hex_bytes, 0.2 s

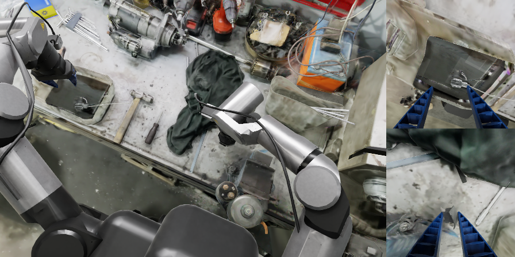R 137 928 246, 9 100 3, 48 -7 87, 25. L -429 886 406, -3 100 -2, 99 3 10, 57. Camera 996, 0 96 27, 100 0 0

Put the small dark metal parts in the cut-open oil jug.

80B7FA7F8806809801FFF8008008008008008006DD
